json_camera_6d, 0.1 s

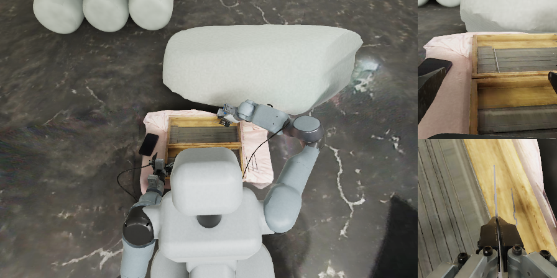R 65 -94 1468, -42 15 90, 28 -92 29, 3. L -218 74 1289, 11 -70 71, 99 7 -9, 101. Camera 1533, -2 -50 -87
{"right": {"position": [0.065, -0.094, 1.468], "rotation": [-0.864, -0.371, -0.340, 0.280, -0.916, 0.287], "gripper": 0.003}, "left": {"position": [-0.218, 0.074, 1.289], "rotation": [-0.008, -0.715, -0.699, 0.994, 0.073, -0.086], "gripper": 0.101}}

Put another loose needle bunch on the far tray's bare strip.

{"right": {"position": [0.057, -0.107, 1.488], "rotation": [-0.880, -0.308, -0.361, 0.214, -0.937, 0.277], "gripper": 0.000}, "left": {"position": [-0.218, 0.074, 1.289], "rotation": [-0.008, -0.715, -0.699, 0.994, 0.073, -0.086], "gripper": 0.101}}
